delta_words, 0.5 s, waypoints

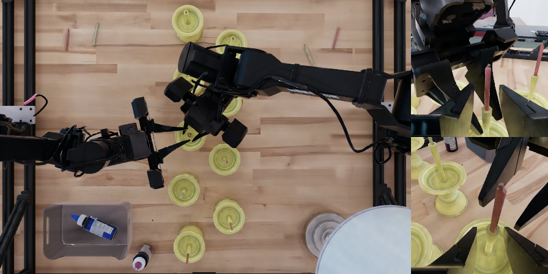R -33 741 10, -49 60 -63, -79 1 62, 22. L -48 705 5, 97 11 22, 22 1 -98, 21. Camera 852, 0 100 0, 100 0 0

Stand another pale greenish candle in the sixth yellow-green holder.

R right 8 up 10 away 10 tipaway 0 open 6 L left 25 up 10 away 10 cw 4 tipleft 3 open 4
